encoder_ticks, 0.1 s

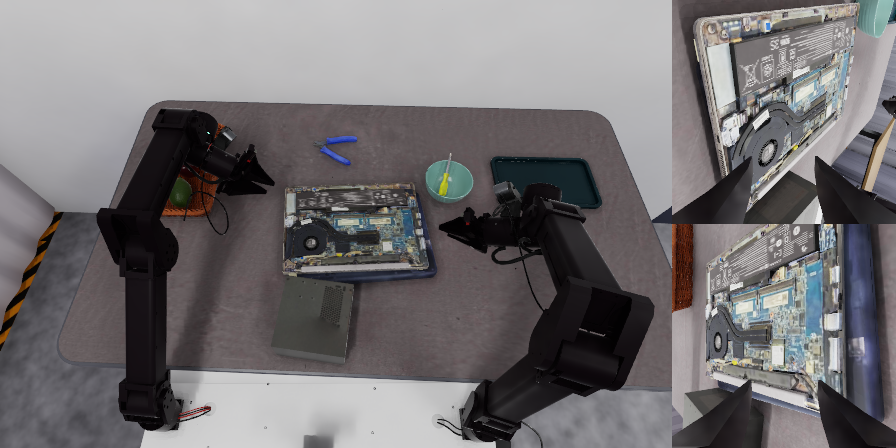R joints -16 98 68 -48 -53 -3, 358 -262 132, 32 73 -60, 3 -64 -77, 39. L joints -3 142 139 -89 53 -2, 461 140 137, -9 -80 -60, 5 -60 80, 36. Camera -32 -40 849, 49 2 -87, 3 -100 -1
1870,3168,2822,1498,1445,2009,39,2010,3668,3627,1035,2647,2029,36

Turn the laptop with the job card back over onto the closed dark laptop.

1872,3173,2823,1485,1415,2012,39,2008,3678,3641,1026,2652,2036,36
